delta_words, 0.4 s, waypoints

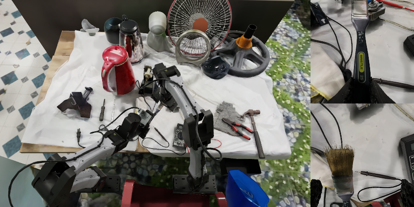R 64 824 450, 1 100 -1, 80 -1 -60, 84. L -20 857 375, 51 61 61, 77 1 -64, 17. Camera 968, 2 87 49, 100 -2 0

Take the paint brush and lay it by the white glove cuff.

R right 166 down 3 near 26 tipaway 14 ccw 27 tipright 2 open 1 L left 72 down 10 tipnear 4 ccw 18 tipleft 1 close 17
